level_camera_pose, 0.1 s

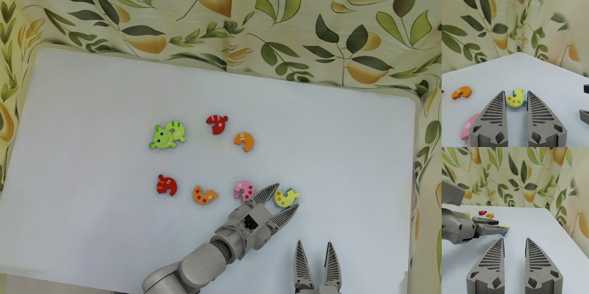R 211 1165 88, 5 49 87, 100 0 -6, 59. L 151 1206 210, 63 54 56, 67 0 -75, 59. Camera 1247, 0 96 27, 100 0 0
R553791272505549587600500494059 L538802303563554556567500425059

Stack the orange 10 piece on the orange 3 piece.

R553791272505549587600500494061 L537797302563554556567500426060
